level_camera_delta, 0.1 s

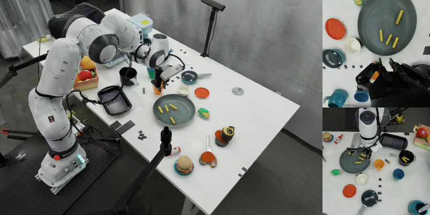R 2 1001 1075, 2 100 -2, -75 0 -66, 34. Camera 1110, 0 74 68, 100 0 0

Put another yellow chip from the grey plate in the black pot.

R526499475502493502500
